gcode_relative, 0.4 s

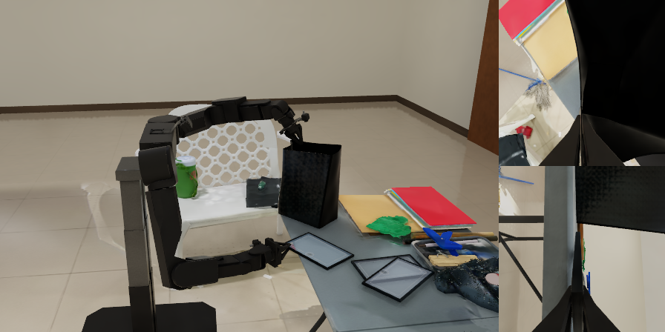R 585 -81 5, 85 52 0, 0 0 100, 10. L 685 230 330, 53 -18 -83, -58 -79 -21, 2. Base. Camera 270 -1754 958, 9 93 -34, 100 -10 0

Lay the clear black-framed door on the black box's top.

T1 G91 G1 X-1.4 Y2.9 Z8.3 A-0.7 B1.6 C0.3 S0.0
T2 G91 G1 X-0.2 Y-0.3 Z-0.1 A0.0 B0.0 C-0.2 S0.0
